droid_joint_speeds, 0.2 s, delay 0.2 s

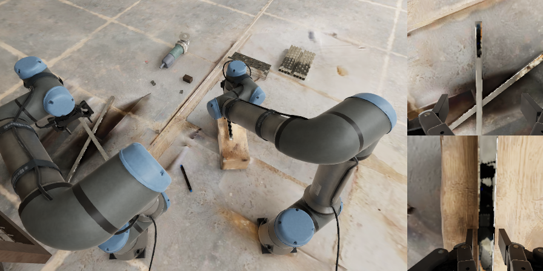R joints -60 -107 -105 -59 90 27, 547 -142 117, 0 0 -100, 3 -100 0, 31. L joints -47 -79 -109 -82 90 184, 391 487 271, 0 0 -100, -62 79 0, 83. Camera -115 11 1007, 53 -2 -85, -3 -100 1

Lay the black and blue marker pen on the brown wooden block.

[0.00, 0.04, 0.05, -0.08, 0.00, 0.00, 0.65, 0.00, 0.00, 0.00, 0.00, 0.00, 0.00, 0.06]
